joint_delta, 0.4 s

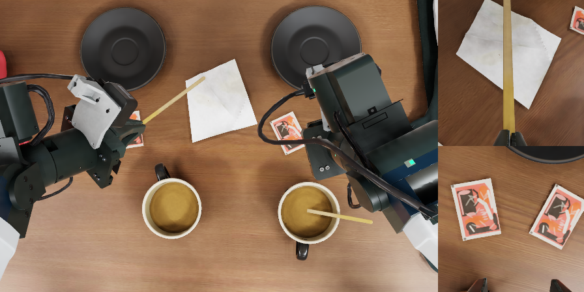R joints 26 99 79 -55 4 9, 338 -88 147, 25 5 -97, 29 -96 2, 34. L joints 7 89 56 -35 38 39, 345 191 144, 39 -58 -72, -67 -71 21, 4. Camera 265 32 718, 10 7 -99, 1 -100 -6

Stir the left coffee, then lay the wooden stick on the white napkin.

R485513528489483469501 L507608468678592578496
